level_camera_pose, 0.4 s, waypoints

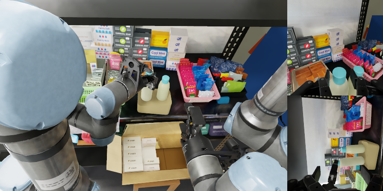R 156 476 314, -8 20 98, 1 98 -20, 87. L 48 510 526, 47 37 80, 86 0 -51, 48. Camera 725, 4 78 62, 100 -6 0
R539619328492520598501598480087 L512627381547537580586500449048

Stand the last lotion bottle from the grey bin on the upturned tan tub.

R539619328492521598502598479088 L507610368547537580586500449087
